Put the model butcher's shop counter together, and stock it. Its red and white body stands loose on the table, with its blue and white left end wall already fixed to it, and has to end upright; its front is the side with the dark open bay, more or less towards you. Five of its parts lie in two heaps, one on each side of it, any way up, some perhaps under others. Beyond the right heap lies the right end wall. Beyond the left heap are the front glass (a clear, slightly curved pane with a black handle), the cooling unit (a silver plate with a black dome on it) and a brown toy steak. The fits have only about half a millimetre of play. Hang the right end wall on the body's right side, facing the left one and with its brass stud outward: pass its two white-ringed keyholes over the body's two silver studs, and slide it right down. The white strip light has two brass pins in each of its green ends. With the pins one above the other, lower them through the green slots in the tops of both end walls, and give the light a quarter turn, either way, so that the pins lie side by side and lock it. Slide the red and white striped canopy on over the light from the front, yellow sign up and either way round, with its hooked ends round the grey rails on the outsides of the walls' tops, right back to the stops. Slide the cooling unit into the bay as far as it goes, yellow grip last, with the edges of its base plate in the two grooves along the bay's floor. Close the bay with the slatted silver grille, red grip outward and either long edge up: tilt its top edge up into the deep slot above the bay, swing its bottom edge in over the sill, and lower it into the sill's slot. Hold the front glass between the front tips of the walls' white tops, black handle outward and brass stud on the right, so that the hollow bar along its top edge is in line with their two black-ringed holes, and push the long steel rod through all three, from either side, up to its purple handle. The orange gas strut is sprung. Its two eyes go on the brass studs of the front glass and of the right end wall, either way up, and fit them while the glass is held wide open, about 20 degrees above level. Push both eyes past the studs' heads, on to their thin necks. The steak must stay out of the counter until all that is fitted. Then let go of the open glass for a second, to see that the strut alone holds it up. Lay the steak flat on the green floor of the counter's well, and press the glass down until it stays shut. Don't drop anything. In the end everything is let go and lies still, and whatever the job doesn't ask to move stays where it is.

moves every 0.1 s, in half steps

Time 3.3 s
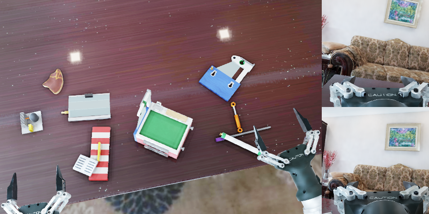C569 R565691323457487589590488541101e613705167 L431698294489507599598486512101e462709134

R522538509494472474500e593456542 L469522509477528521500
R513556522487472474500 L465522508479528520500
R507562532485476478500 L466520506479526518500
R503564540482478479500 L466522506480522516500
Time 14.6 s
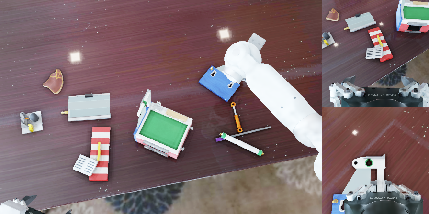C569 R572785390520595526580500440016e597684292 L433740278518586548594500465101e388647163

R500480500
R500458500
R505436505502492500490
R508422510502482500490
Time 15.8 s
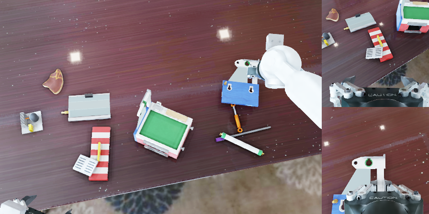C569 R581776386503595532600500492016e619674284 L433740278518586548594500465101e388647163

R521496497502464500490e525446498
R527496498502464500490e521428507
R533492501503464497490
R533492501502464499490
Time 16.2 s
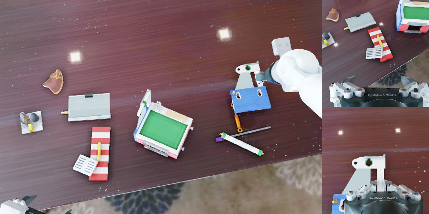C569 R584777384493595531598501519016e623665284 L433740278518586548594500465101e388647163

R529496499500464500490e505460503
R535496500502466499490
R534494504503466497490
R531496499502464499490
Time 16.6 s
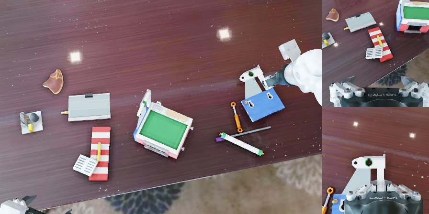C569 R589778381485595528589501545016e624660285 L433740278518586548594500465101e388647163

R528494502502464500490e491472512
R531496501502466500490e487474513
R527492508503480497490
R521492507502484499490
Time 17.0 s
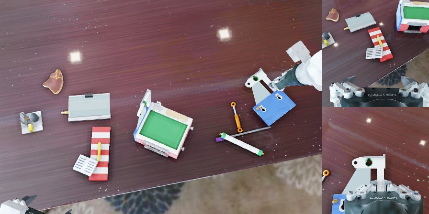C569 R593779380479595525578501562016e622657286 L433740278518586548594500465101e388647163

R511494505502478500490
R519496505502478499490
R519496505502478499490
R516496502500480498490
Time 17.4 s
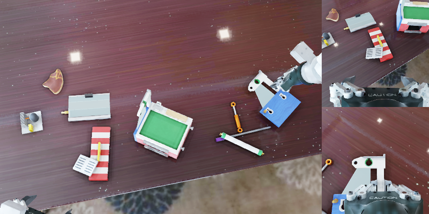C569 R595779379476595521567501574016e620657288 L433740278518586548594500465101e388647163

R518498500500480498490
R514496503502484500490
R513496505502494500490
R507494506
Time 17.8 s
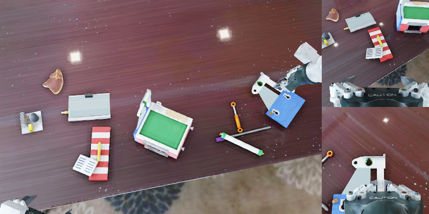C569 R598780379474595519561501579016e619658288 L433740278518586548594500465101e388647163

R501494504
R501494504
R501494504
R501494504
R501494504
R499496504
hold
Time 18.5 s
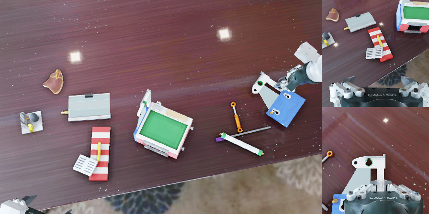C569 R598779379474594520561500580016e619658288 L433740278518586548594500465101e388647163

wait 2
R500508502
R500516502498498500490
R498522500
R500520500
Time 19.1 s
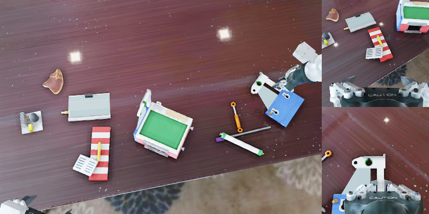C569 R597782380474595519560501580016e617660290 L433740278518586548594500465101e388647163

R502516499
R499516498
R497516497
R497514497
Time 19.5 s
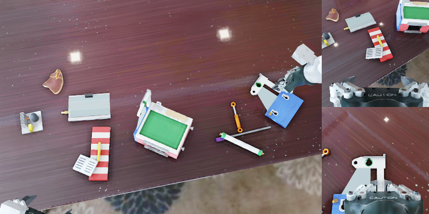C569 R598784380474595519560501580016e616662290 L433740278518586548594500465101e388647163

R499508498
R499504498
R499504498
R499504498
R499504498
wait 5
R499502498500500502514
R499502498500500502509
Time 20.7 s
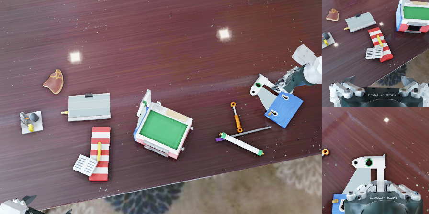C569 R597784380473594519560501580020e615663290 L433740278518586548594500465101e388647163

R500502498498500500507
R502502499
R502502499
R505502497
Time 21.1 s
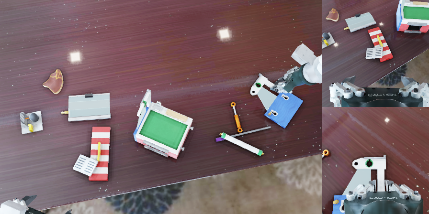C569 R597784380473594519560501580024e616662290 L433740278518586548594500465101e388647163

R503502497
R503502497
R503502497
R503502497
R503502497
R503502497
R503502497
R503502497
R503502497
R503502497
R503502497
R503502497
R503502497
R512474493
R519446488
R519426496497500493500
R511426498493500486500
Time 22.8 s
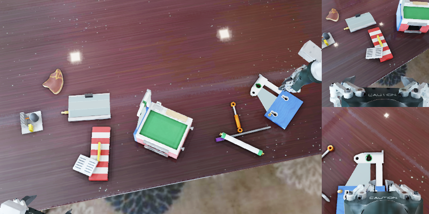C569 R601776377478596515560501580024e619655289 L433740278518586548594500465101e388647163

R498450501487498478500
R499476504482500473500
R494488507480500471500
R506486510482500471500
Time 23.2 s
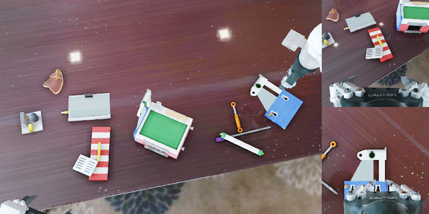C569 R601773375497600501560501580024e609652295 L433740278518586548594500465101e388647163

R507488512491500484500
R508492510
R509494504
R503494505
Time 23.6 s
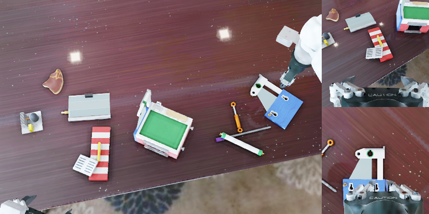C569 R602772376502600498560500580024e604653297 L433740278518586548594500465101e388647163

R501494504
R501494504
R499494504
R499496504
R499496504
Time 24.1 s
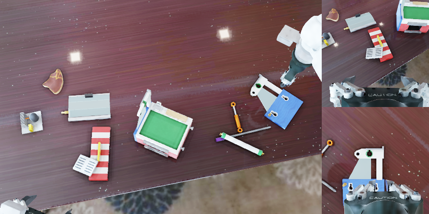C569 R602771376502600499560500580024e604653297 L433740278518586548594500465101e388647163

hold
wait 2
R498522500500500500505
R499538498498500500505
R501542494
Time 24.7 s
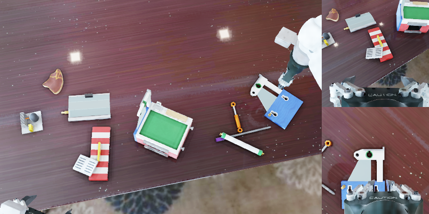C569 R601776376502600498560501580028e602656298 L433740278518586548594500465101e388647163

R503534497
R502528499
R501528496
R500522498
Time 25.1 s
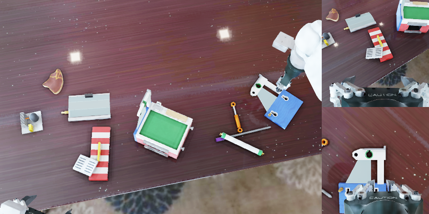C569 R602781376502600498560501580028e600660298 L433740278518586548594500465101e388647163

R502512499
R502512500
R502516500
R500520498
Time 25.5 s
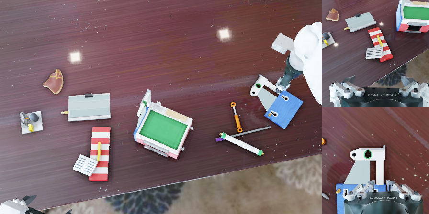C569 R602783376502600498560500580028e599663298 L433740278518586548594500465101e388647163

R499518498
R500512498
R500506498
Re495494503
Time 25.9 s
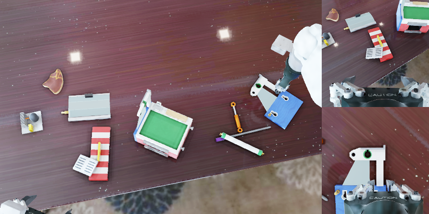C569 R601785376501600498560501580028e598664298 L433740278518586548594500465101e388647163

hold
R506500499
hold
hold
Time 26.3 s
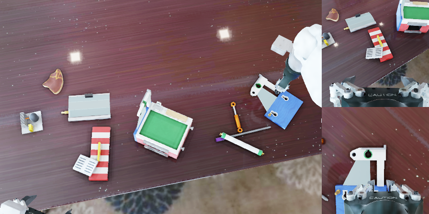C569 R602785376502600498560501580028e597664298 L433740278518586548594500465101e388647163

hold
hold
hold
hold
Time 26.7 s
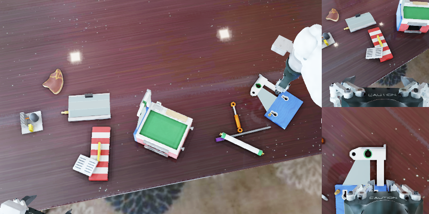C569 R602785376502600498560501580028e597664299 L433740278518586548594500465101e388647163

R498502500500500500471
R498502501500500500471
R498500500500500500482
R500500498500500500485
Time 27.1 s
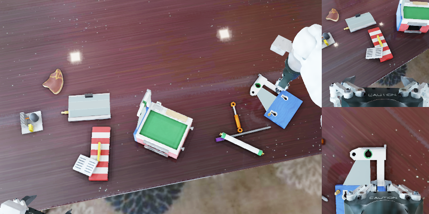C569 R601785376502600498560501580016e597664299 L433740278518586548594500465101e388647163

R502502499500502500485
R502500500500502500485
hold
hold
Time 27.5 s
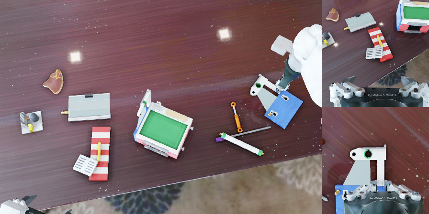C569 R602785376502600498560501580016e598663298 L433740278518586548594500465101e388647163

hold
R500478500
R500456500
R495420503503498505490
R490404500506498510490
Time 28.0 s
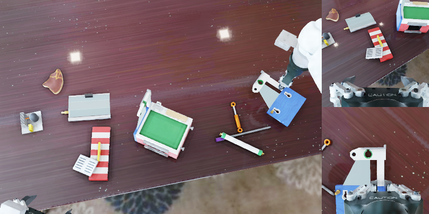C569 R602774376500600499560501580016e604654297 L433740278518586548594500465101e388647163

R481392494512498519490
R470390487516496526490
R456396479519494533490
R442406474519492535490
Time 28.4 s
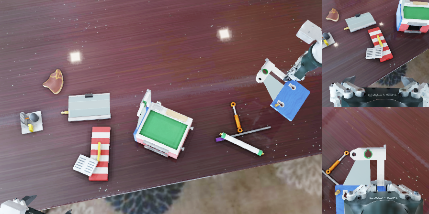C569 R597754373482598510558502581016e622638286 L433740278518586548594500465101e388647163

R436432467519494533490
R432452466519494531490
R447474471511494523490
R447484471512496521490
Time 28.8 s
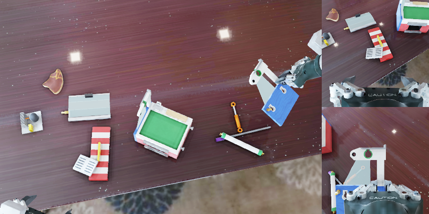C569 R586745368463591520555504583016e635636274 L433740278518586548594500465101e388647163

R439486469516496526490
R448492467511496523490
R446496467510496521490
R436494467515496524490
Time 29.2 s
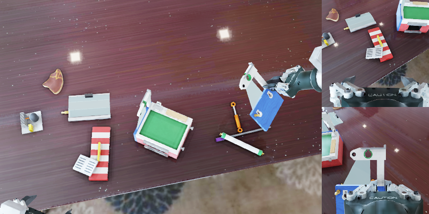C569 R575743362449581528552504585016e641639266 L433740278518586548594500465101e388647163

R447500465512498521490
R445502463511496523490
R436496465515496526490
R449502463510498521490
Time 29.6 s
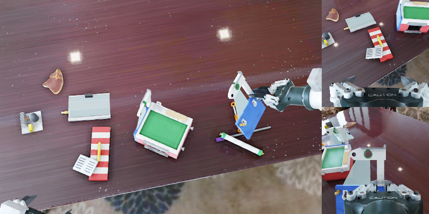C569 R564743356436569534550504587016e645643260 L433740278518586548594500465101e388647163

R447500463512496521490
R438494465516496526490
R449502463509498523490e507526487
R449504463509498523490e503528495
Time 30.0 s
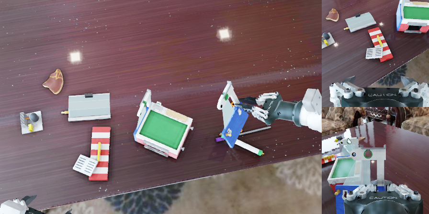C569 R554742349425554538547504588016e646647259 L433740278518586548594500465101e388647163

R442500466516496526490
R455508465510496521490
R454518467512496521490
R448522469518498529490
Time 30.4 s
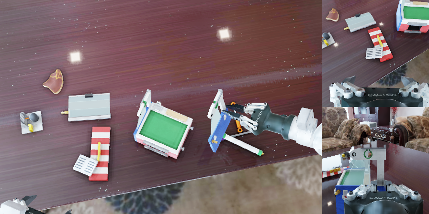C569 R543742344416535541544501590016e644653261 L433740278518586548594500465101e388647163

R466526471508498518490
R480538479507498516490e484552515
R478532491513498522490e477572517
R478548480510496519490
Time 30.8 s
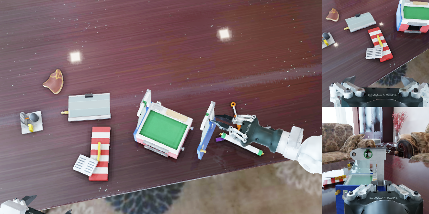C569 R536749339411519541542501591016e640664265 L433740278518586548594500465101e388647163

R488540489509498514490
R495530497507500512490
R499524498504502511490
R498518500504502509490
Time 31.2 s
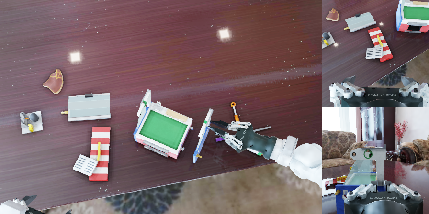C569 R534754337409510540541500591016e639680260 L433740278518586548594500465101e388647163

R496514499504502507490e494558466
R498514501504502507490
R500514500503500507490
R498514500503500507490
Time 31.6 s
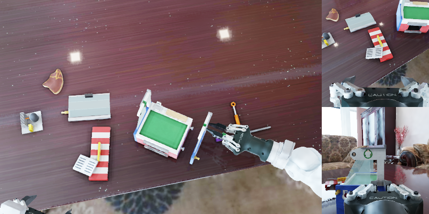C569 R533757337409505540540500591016e637689255 L433740278518586548594500465101e388647163

R498510501505500505490e488544471
R500506500
R505500505
R503498503
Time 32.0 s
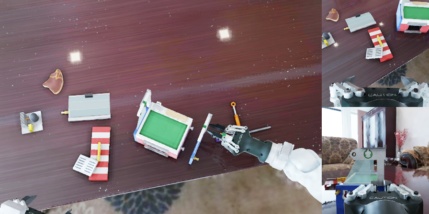C569 R533759336409502540540499592016e635694252 L433740278518586548594500465101e388647163

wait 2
R490498506
R484496509
R479496510
R488496506e494522480
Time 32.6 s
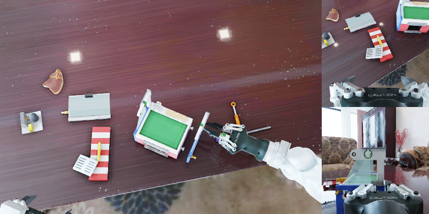C569 R531758338408503540540499592016e634695252 L433740278518586548594500465101e388647163

R488496506e494526474
R490498506
R485498505
R485498505498500500490
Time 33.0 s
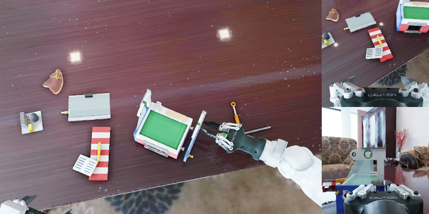C569 R529758339409503540540499591016e633699249 L433740278518586548594500465101e388647163

R488496506e494520482
R493494503e494520482
hold
hold
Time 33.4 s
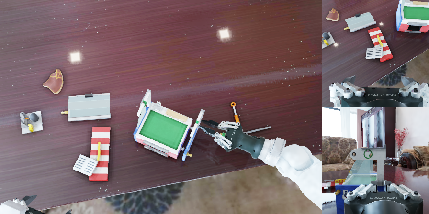C569 R528758339409503540540500591016e633701247 L433740278518586548594500465101e388647163

hold
hold
hold
hold
